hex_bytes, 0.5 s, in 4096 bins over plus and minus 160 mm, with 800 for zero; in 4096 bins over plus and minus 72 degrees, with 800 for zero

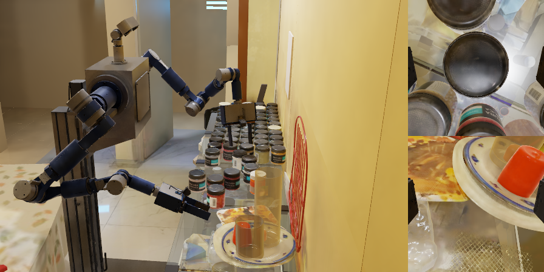R 5 755 1322, 92 38 -10, 1 -27 -96, 86. L 165 711 1867, 8 96 -25, -95 0 -33, 86. Camera 836, 0 34 94, 100 0 0

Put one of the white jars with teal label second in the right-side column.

8008008008008008000007897F99E180080080000C
